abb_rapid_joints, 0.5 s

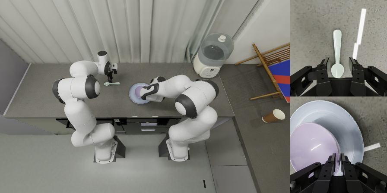R joints 2 3 31 -153 39 171 -24, 406 -60 62, 17 26 -95, -40 -86 -31, 11. L joints 13 16 -15 -123 6 138 36, 568 284 89, 0 0 -100, -100 -7 0, 40. Camera -186 1 1137, 47 -3 -88, -3 -100 2
T_ROB_R: MoveAbsJ [1.6,3.4,31.5,-153.2,38.5,171.3,-24.3], vmax, fine, tool0;
T_ROB_R: g_MoveTo 10.6;
T_ROB_L: MoveAbsJ [13.3,15.8,-14.9,-122.7,5.6,137.7,35.8], vmax, fine, tool0;
T_ROB_L: g_MoveTo 39.9;

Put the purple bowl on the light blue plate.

T_ROB_R: MoveAbsJ [1.2,6.3,32.6,-151.7,41.9,174.0,-27.9], vmax, fine, tool0;
T_ROB_R: g_MoveTo 0.2;
T_ROB_L: g_MoveTo 39.8;
